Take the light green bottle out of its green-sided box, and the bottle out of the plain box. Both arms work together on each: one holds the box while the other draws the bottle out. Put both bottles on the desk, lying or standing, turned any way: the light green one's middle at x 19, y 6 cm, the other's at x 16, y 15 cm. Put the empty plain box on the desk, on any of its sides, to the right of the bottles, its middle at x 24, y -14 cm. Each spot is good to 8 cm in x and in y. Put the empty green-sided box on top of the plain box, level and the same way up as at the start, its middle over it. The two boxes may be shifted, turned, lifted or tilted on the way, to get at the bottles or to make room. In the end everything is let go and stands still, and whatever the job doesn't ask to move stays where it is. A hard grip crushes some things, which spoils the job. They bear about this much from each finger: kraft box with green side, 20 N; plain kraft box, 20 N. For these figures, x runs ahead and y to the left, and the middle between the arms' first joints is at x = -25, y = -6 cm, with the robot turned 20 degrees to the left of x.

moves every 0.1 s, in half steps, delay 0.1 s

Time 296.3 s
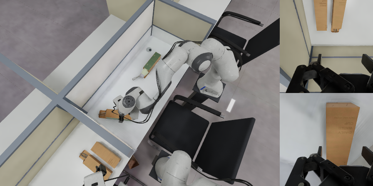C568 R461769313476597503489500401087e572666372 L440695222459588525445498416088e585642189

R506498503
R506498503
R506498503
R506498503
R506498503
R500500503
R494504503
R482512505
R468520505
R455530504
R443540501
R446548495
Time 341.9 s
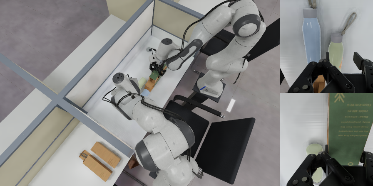C568 R530769396488598482582500443061e623628400 L479761355512598516418501558058e520636255

R501502501501502499526 L499500504
R501502501501500499524 L499500504
R499498496500500500515
R496496493499500501506
R494496494
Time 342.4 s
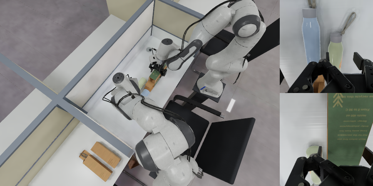C568 R531770397488598483582500443087e623627399 L479761355512598516418500558058e520636255

R496496493
R497496494
R497496497
hold
hold
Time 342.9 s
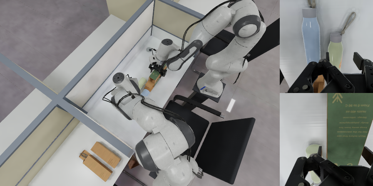C568 R531769396488598483582500443087e623627399 L479760356512598516418500558058e520636255

hold
R499488499
R499478496
R501456496
R504460499
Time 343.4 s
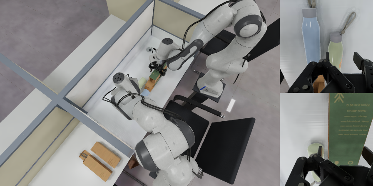C568 R530767396487598484582501442087e625627399 L479760356512598516418500558058e520636255

R504440501
R503414500
R499386499
R494382500
R493390502494500503500
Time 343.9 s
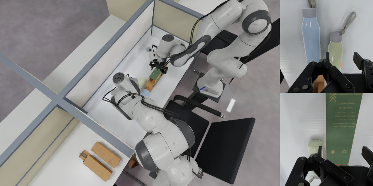C568 R531757396489598485582500443087e634627403 L479760356512598516418500558058e520636255

R494420503
R497446503
R497470503
R496482504
R496486507
